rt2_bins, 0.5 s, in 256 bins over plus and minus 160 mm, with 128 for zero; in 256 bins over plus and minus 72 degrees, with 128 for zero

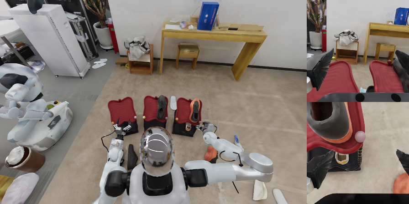R 487 -513 406, 74 -22 -64, -30 -95 -2, 93. L 500 235 597, 96 -18 19, -20 -98 7, 94. Camera -128 24 1557, 64 -4 -77, -7 -100 0

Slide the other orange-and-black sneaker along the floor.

0 68 67 42 132 138 120 0 128 128 128 128 128 128 0
